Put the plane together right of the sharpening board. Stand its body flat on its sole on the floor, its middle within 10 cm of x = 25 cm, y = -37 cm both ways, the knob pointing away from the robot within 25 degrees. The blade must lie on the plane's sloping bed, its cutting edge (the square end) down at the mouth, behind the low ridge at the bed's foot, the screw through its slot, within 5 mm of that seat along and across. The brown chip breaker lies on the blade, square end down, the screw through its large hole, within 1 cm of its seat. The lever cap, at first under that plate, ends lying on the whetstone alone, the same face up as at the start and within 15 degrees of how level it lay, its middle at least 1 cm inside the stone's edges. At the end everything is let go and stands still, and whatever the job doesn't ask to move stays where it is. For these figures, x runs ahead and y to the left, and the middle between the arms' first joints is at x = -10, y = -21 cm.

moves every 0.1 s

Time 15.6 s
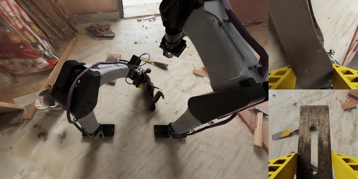C567 R551574340539582542574500433055 L525624311570571489571430508051

L522490502503506475490
L517497501502505482490
L513504500500503488490
L509501499500502492514
L505499499500501494507
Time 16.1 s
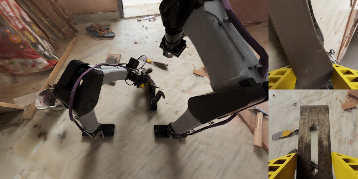C567 R551574340539582542574500433055 L527625312578561489562422506056

L503498498499501496514
L503495498499502496505
L504488499501503494512
L504483499502503493509
L505483500502503492515
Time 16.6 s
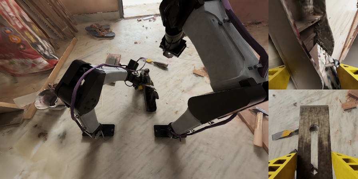C567 R551574340539582542574500433055 L525629311576564488565425508076

L507483500502503492510
L510481501503503491515
L510484502503503491511
L506486501502503492507
L503488501502502493500
